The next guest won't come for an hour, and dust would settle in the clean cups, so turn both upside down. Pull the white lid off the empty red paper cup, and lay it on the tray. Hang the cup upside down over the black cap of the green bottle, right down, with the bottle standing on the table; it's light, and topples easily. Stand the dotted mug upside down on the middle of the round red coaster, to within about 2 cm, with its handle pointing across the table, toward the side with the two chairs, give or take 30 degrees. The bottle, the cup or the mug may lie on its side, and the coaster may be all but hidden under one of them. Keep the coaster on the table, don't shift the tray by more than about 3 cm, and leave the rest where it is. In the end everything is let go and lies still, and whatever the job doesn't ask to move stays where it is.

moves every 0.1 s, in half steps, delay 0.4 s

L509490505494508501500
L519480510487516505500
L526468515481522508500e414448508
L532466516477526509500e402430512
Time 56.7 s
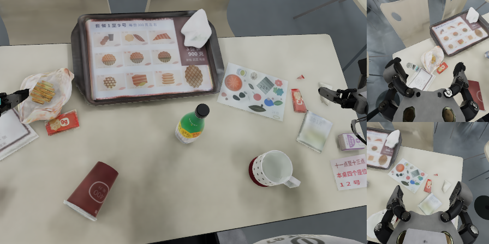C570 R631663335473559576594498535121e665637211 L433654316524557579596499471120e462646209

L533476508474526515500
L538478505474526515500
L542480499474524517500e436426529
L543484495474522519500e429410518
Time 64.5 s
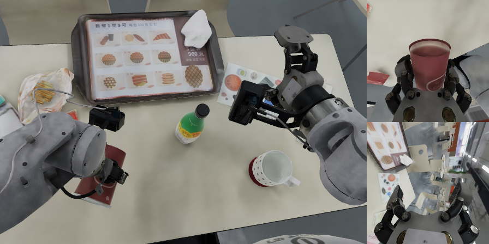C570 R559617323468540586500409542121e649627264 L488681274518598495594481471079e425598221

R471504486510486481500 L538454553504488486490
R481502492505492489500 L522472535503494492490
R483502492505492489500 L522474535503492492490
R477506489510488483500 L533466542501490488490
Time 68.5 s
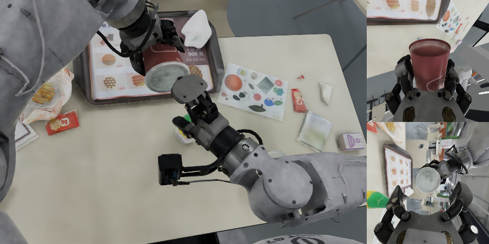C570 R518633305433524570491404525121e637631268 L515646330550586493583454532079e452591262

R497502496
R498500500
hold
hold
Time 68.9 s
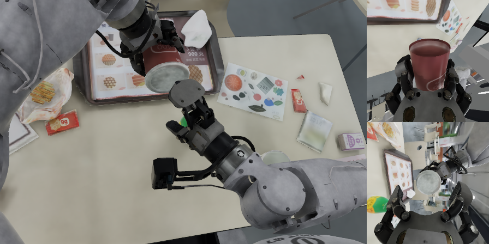C570 R516634303433521571498404526121e635633266 L515646330550586493583455532079e451588262

hold
hold
hold
hold
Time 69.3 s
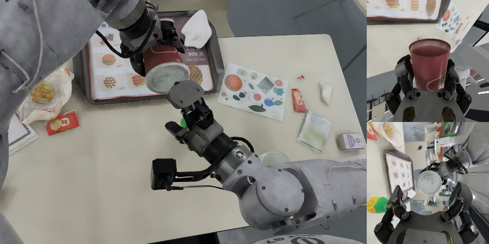C570 R516634303433521571498404527121e635634266 L516646329550586493583454532079e451588262

R497504522
R492510545502498502500
R491512559
R492514564
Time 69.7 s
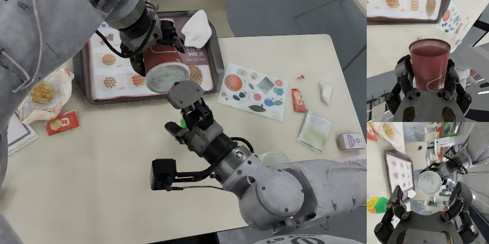C570 R515634303433521571498404527121e635633266 L515646330550586493583454532079e451588262

R494510552
R493508539
R495506526
R496502518
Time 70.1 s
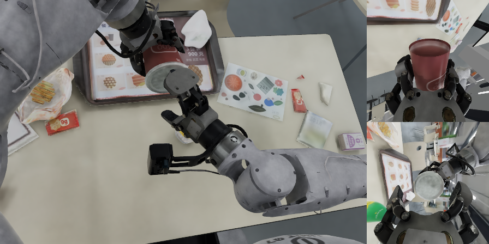C570 R514637311432520570499404526121e635632267 L515646330550586493583454532079e451588262

R497498508500500500460
R500498502500500500460
R500498500500500500460
R500502500500500498460
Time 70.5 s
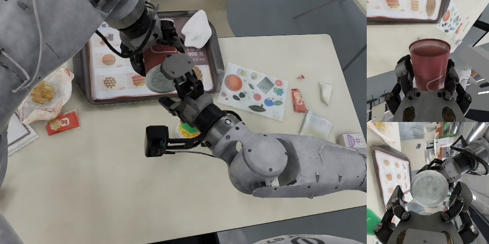C570 R513638318432520571499404526121e634631269 L515646330550586493583454532079e451588262

R500502500500500498460
R500502500500500500460
R503500492
R504498484
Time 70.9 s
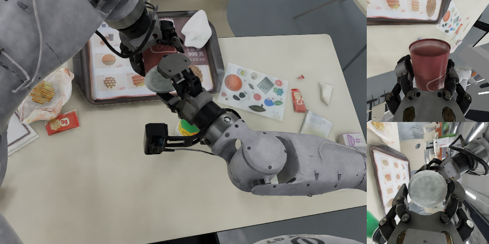C570 R512638319432520571499403526098e633631269 L515646330550586493583454532079e451588262

R505496478
R503496472 L496502503
R503494462 L493502507
R504492454 L491502509
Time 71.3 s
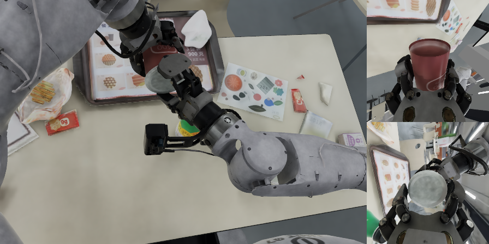C570 R513637318432520571499403526098e633631269 L516646329550586492583454532079e451588262

R505494476 L498502502
R505494478
R507494479
R505494476
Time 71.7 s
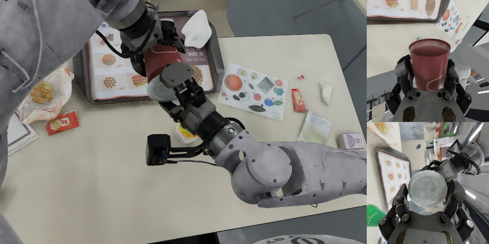C570 R514636313432520571499403526098e634632268 L516646329551586493583454532079e451588262

R504494482e501510490
R504494484e501510490
R504494486
R504494486
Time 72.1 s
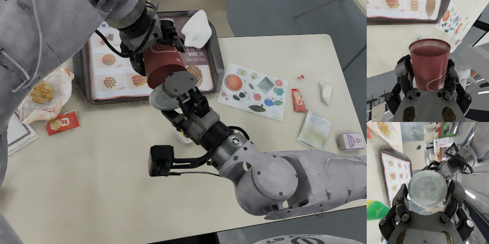C570 R515635308432520571499403526098e635633267 L515646330550586493583454532079e451588262

R504496486
R501498488
R501498494
hold
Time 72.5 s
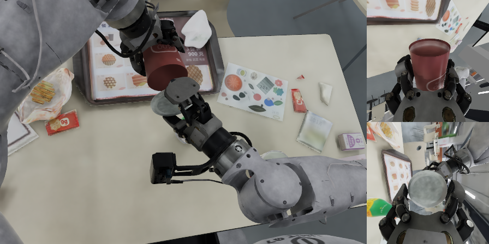C570 R515634305432520571499403526098e635634266 L515646330550586493583454532079e451588262

hold
hold
R514498502493502507490
R528498503484504514490
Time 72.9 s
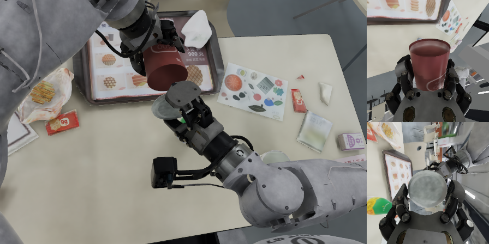C570 R516634304432520571499403526098e636634265 L515646330550586493583454532079e451588262

R541500509477506519490
R547498512473506523490
R550500516471506525490 Le500484502
R548498520469508522490 Le500480502
R545500526469508520490 L496498502
R543498529469508520490
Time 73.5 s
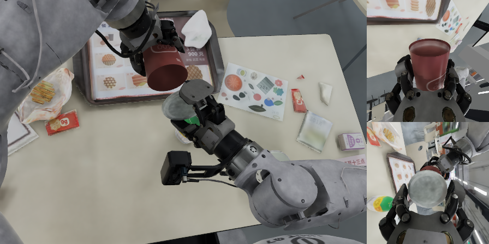C570 R522634305432522570510408538098e642634262 L515646330550586493583454532079e451587262

R542502535468510518490
R538502539468510516490
R533506544468510514490
R532508552466512512490 Le500482502
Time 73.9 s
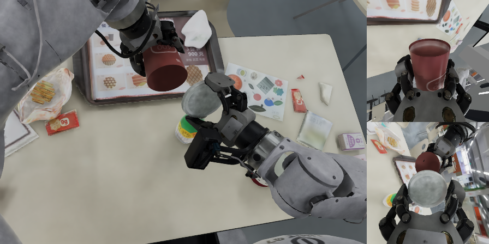C570 R531635309431527567526423558098e650633257 L515646330550586493583454532079e451586262

R527512558467514510490 Le502482502
R525514561467514506490e481508510 L496500502
R517522562465514504490e470510516
R512526566465516506490
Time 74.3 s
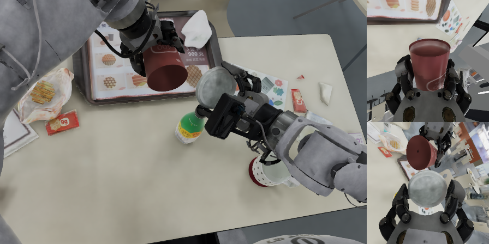C570 R538637316432537563538443573098e654632255 L516646329551586493583454532079e451585262

R508532567469516502490 L504496498508500499490
R506536565472516501490 L508490499518500500490
R501526544480512500490 L509488495514502500490
R499530540482512498490 L511488491518504500490
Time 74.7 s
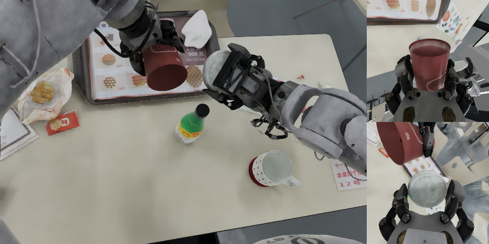C570 R542642327436550558547465581098e650633258 L515646330550586493583454532079e451583262

R496544546478514497490 L513486495526502503490
R497544544478514497490 L513486492524502503490
R495548538480514498490 L515488490522504501490
R493556537482514496490 L513490492522502501490
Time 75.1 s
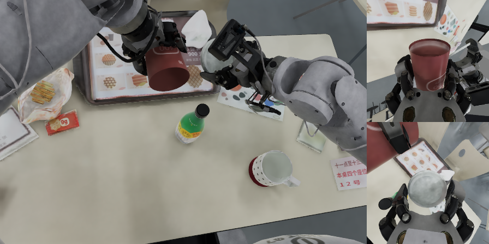C570 R543649338442561554555480581098e642633263 L516644330550587502583452526079e447583259

R494564535481516494490 L513490492524502503490
R495538524488510497490 L509494491514502502490
R496540520490508497490 L509494489514502502490
R497556524488512497490 L511492495522500503490
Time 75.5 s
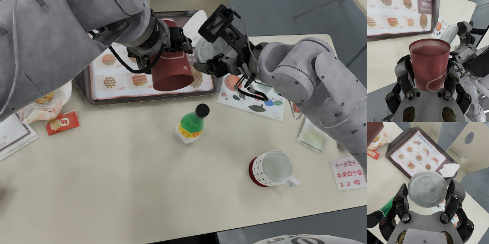C570 R542659346449570550562491578098e634633267 L519642329548586517584449517079e442583254

R495568524487514494490 L515490490524502501490
R496544516492510497490 L509496489514502500490
R497544512492510497490 L509496489514502502490e489494489
R496560514490512497490 L511494493520502502490e490494487
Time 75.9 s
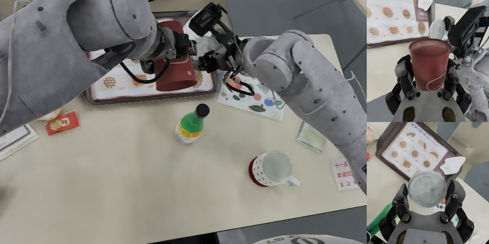C570 R541670351455576547568496573098e627633269 L520640329547583530586449509079e439584251

R496572514489512495490 L516492488522504503490
R499546510493508495490 L509498491514502502490
R499544508494508497490e466506496 L509500489514500502490
R497558508494510497490e461506493 L509496493522500503490
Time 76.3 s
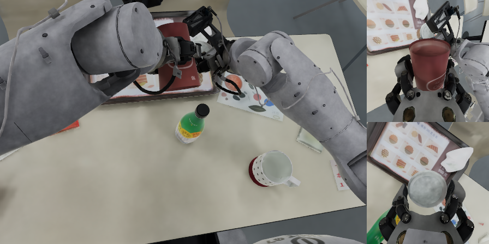C570 R541681354461581544574499567098e620633270 L522638328546579541586449501079e436585247

R498576500490512497490 L516496486522502503490
R500550502494508497490 L512500487512502501490
R500548502 L514502486518502502490
R500558504500502498490 L516496488532500504490
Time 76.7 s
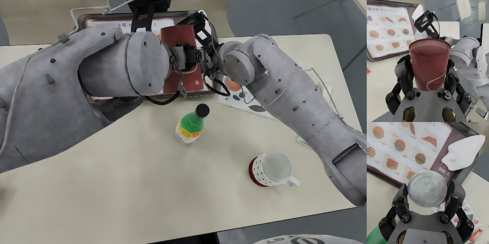C570 R541692357466584542578500562098e613633271 L524636327545573552587452493079e434585245

R502546498 L514504482518502502490
R500516498 L514506482520502502490
L516498486534502504490
L525506473534504506490
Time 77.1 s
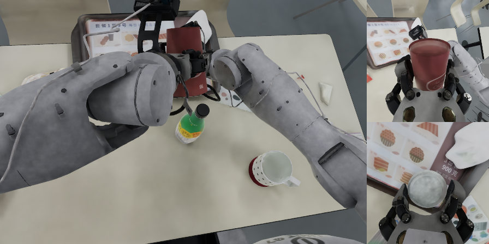C570 R540704357469586541581501559098e607633270 L527634326543563564588456485079e433587243

L523506475532502506490
L525508473532502506490
L525510473534502506490
L526514471534502506490
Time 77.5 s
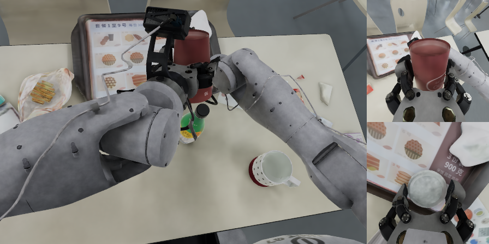C570 R541708356470586540581501558098e604633270 L529632324542549577589463475079e433591241

L526516471534502506490
L525520473529502508490
L521522478523502507490
L516516482520502504490
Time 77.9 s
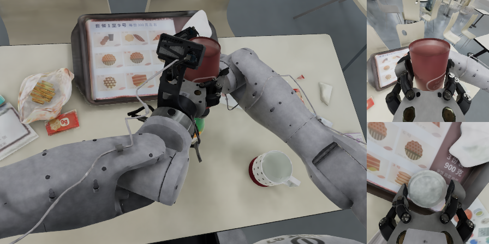C570 R540708357470586541581501558098e604633270 L534631320540527587591476466079e434597242

L512516485516500504490
L510514487512500503490
L510514487511500505490e509526495
L510512487511500505490e509528493
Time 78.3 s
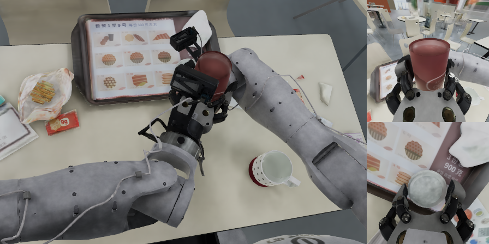C570 R540708357470586541581501558098e604633270 L538632316540508591591489461079e438604244

L510514487510500503490
L507508493508502501490
L504510497
L500506498
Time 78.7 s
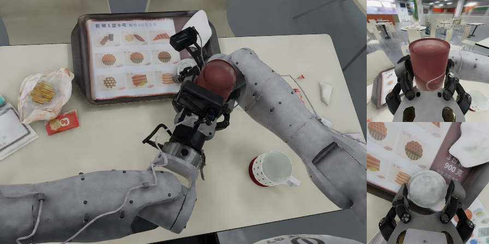C570 R540708357470586541581501558098e604633270 L540633314540499592592496460079e440608245

L502504496
L502504496
L502504498
hold
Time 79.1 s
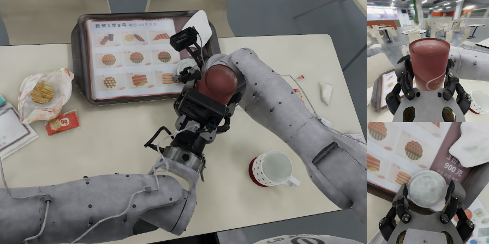C570 R540708357470586541581501558098e604633270 L541634313540495591591499460079e441611244

hold
hold
hold
R500500500500500500524
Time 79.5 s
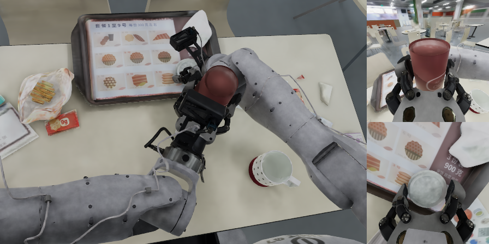C570 R540708357470586541581501558098e604633270 L541635313541495591591499459079e442611244

R500500500500500500524
R500500500500500500520
R500500500500500500505
hold
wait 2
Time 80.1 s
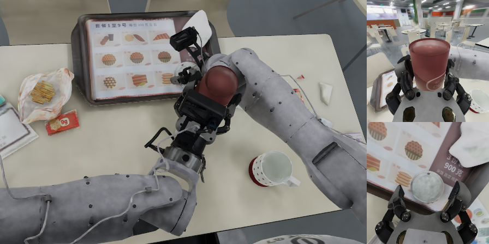C570 R540708357470586541581501558118e604633270 L541635313541495591591499459079e442611244

L500520498
L500540496
R502482496 L498564496
R505466493 L498572496
R505472495 L498554498e507536477
R509464491 L498552498e509538473
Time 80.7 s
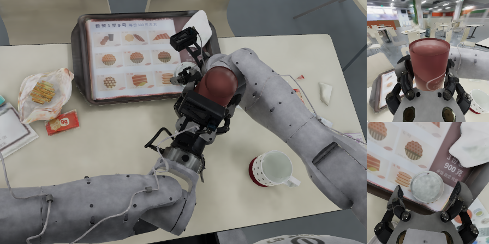C570 R540708357470586541581501558120e605633270 L541637313541495591591499459079e442612244

R514446486496502498500 L496564502
R509448489 L496560500
R514446488494502497500 L498550500
R526442483491502493500 L500546500
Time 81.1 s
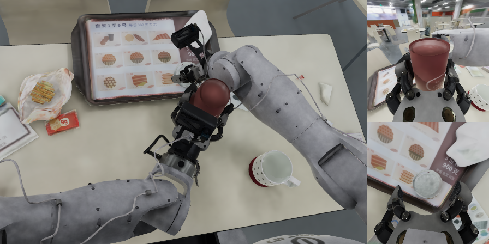C570 R541702355470586541581500559120e608634270 L541648312541495591591499459079e445619241

R528430485493502493500 L500550500e513532475
R517456492497502496500 L498530500e507524477
R526462489495504495500 L496526500
R541458477489504493500 L498524500
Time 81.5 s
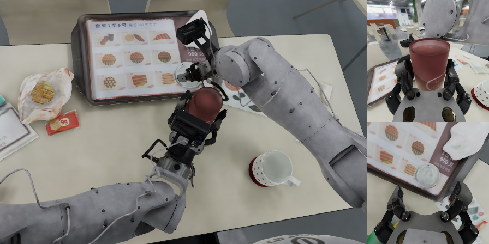C570 R544692352474589537582500558120e613634270 L541659312541495591591499459079e447625239

R545446479489504493500 L498528498
R527466489493504495500e528472518 L498518500
R532472484493504495500e536468518 L500510500
R552468474489504489500 L500510500
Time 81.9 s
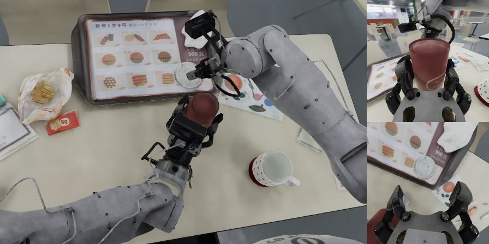C570 R550683348479592533583499556120e617631272 L541665312541495591591499459079e449629236

R560462471487504488500 L500512500e502512482
R534476482493502495500 L498508500e500512482
R544482485493504491500 L496508500496498502540
R551484464485506490500e550428518 L498508500496498502540
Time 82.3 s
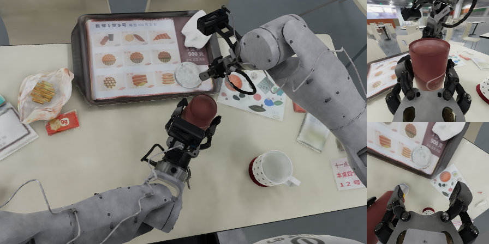C570 R557676344484595526584499554120e624626275 L541669312541495591591499459079e451630235

R565476466485508488500 L498504500498500502536
R544482483493504491500 L498502498500500500516
R539492475489504493500
R546496455481506490500e532442504
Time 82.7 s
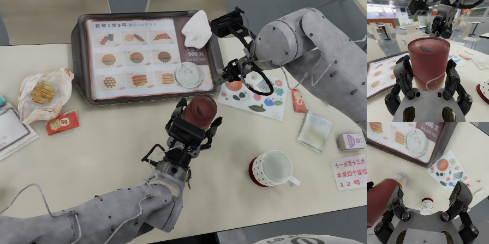C570 R566672338490598517586500551120e632617279 L541670312541496591591499459095e451632233

R560494453481508488500
R539494477491506493500 Le499506488
R534500468489506493500 L493500489e493506477
R537506446479508491500e516456500 L487502476
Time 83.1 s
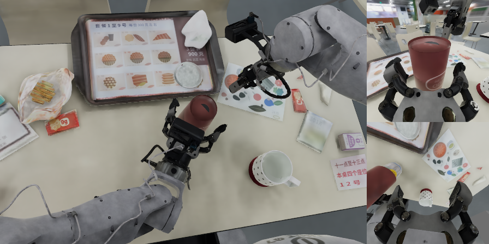C570 R575669331496600507588500548120e640606280 L541670312541496591591499459120e451632233

R545506447479508489500 L487502470
R542508449481510490500 L486498464
R534514436477510489500 L481500453
R529514441477508491500e504472500 L483502456
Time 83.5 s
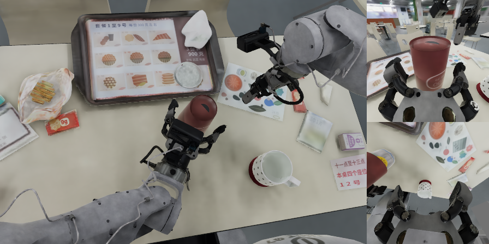C570 R583669323502600496590500544120e644597281 L540670311540496591591499459120e450632231

R525518441477508491500 L482496451498502498500e479498453
R519520440479508491500 L482490447501502494500e476496447
R513520439479508491500 L480492451499500492500
R508512465487504494500 L489494471
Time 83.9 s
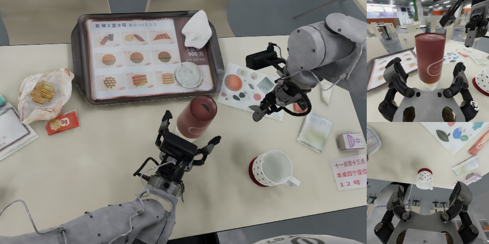C570 R590672311508598480593500537120e647591280 L537670303540496591591499460120e446631226

R503510472490502497500 L497480492500500502500
R502510470488504497500e489484505 L502468502
R502512466488504497500e487480506 L504464502
R505508478492502497500 L502470502502500502500e492494485
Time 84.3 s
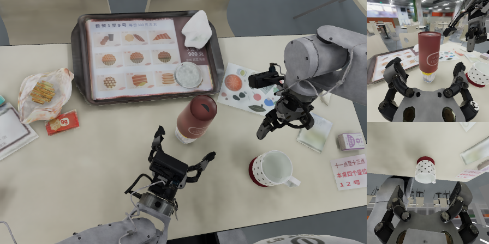C570 R594675300512593466595500532120e646589280 L533669294541494591591495459120e442630219

R502506480492502497500 L502476500e492498481
R500506482492502497500 L498482502
R500506484494504499500e487480506 L500484502500500502500
R500506484494504499500e485474506 L500484502
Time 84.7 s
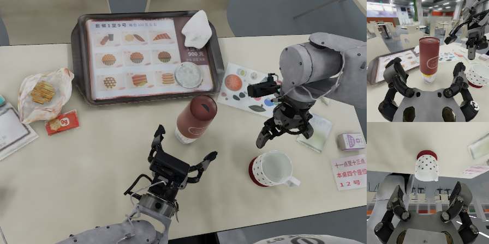C570 R594678294512590459595500530120e644587281 L533663294541495591591497459120e440628218

R505504489 L502482500
R502504486496500498500 L502484500e498500484
R499502490 L502490500e500504480
R499500494e487482505
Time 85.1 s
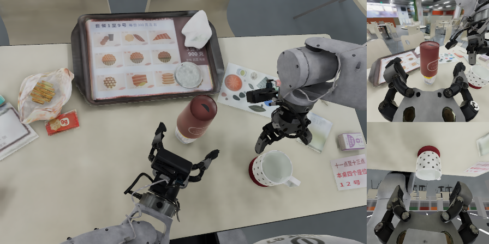C570 R594679291512588454596501528120e643586282 L533660294540496591591498459120e439627216

R500500496e487482505
hold
hold
hold
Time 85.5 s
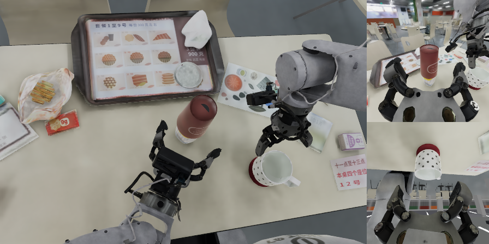C570 R594680289513587453596501528120e642584283 L533658294541496591591498459120e439627215

hold
hold
R504526482
R506550468498498500500
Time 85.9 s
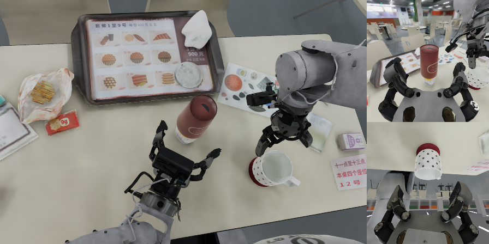C570 R594680289513587453596500528120e640583283 L533658294541496591591498459120e439627214

R508540471
R507540475
R508554471e496516502
R507540473e494506503
R508530481
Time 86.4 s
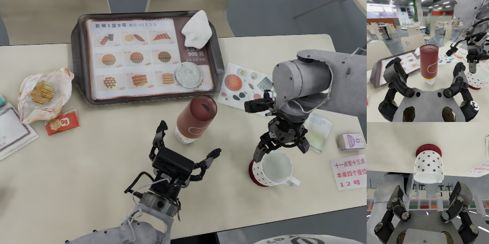C570 R595685286514587452596500528120e641585283 L533658294541496591591498459120e439627214

R506534485
R506530483
R503518488
R502508496502498500460
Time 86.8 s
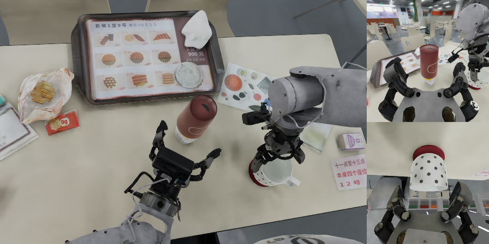C570 R596693281514587452596500528120e640588283 L533658294541496591591498459120e439627214

R502504500502498500460
R498502498500500502460
R497500496500500502460
R498500496500500502460
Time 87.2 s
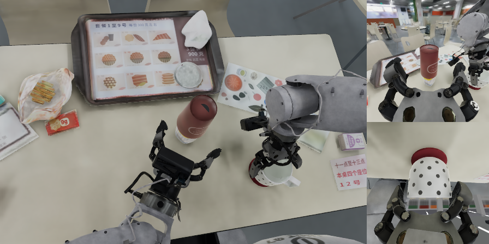C570 R597698279514587452596500529114e640591283 L533658294541496591591498459120e439627214

R498500496498500502460
R497484496
R497470496
R498442500
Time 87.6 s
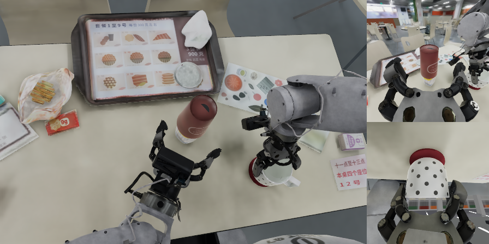C570 R598698279514587453596500528104e641591283 L533658294541496591591498459120e439627214

R500420504
R498446504
R498482504
hold
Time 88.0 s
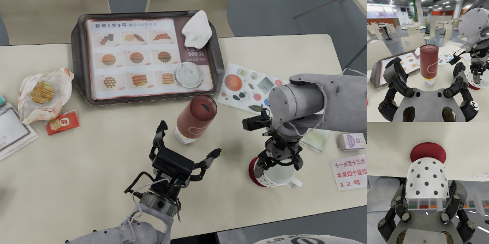C570 R598694278514587452596500529104e642589283 L533658294541496591591498459120e439627214

hold
hold
R520496500507500507490
R542494503514498516490
